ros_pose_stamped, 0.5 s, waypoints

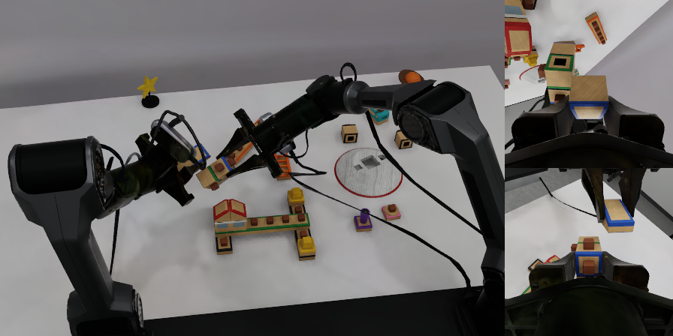R 333 106 172, -18 84 -51, 78 44 44, 31. L 317 178 207, 66 -61 -44, 75 52 41, 31. Camera -489 151 1047, 68 -7 -73, -11 -99 0
right_pose: {position: {x: 0.3327, y: 0.1056, z: 0.1721}, orientation: {x: -0.347, y: -0.797, z: -0.402, w: 0.288}}
right_gripper: {position: 0.0312}
left_pose: {position: {x: 0.3174, y: 0.1777, z: 0.2074}, orientation: {x: 0.486, y: 0.695, z: -0.075, w: 0.525}}
left_gripper: {position: 0.0311}

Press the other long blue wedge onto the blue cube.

right_pose: {position: {x: 0.3326, y: 0.1055, z: 0.1719}, orientation: {x: -0.347, y: -0.796, z: -0.404, w: 0.287}}
right_gripper: {position: 0.0000}
left_pose: {position: {x: 0.2890, y: 0.1590, z: 0.2095}, orientation: {x: 0.518, y: 0.650, z: -0.092, w: 0.547}}
left_gripper: {position: 0.0000}
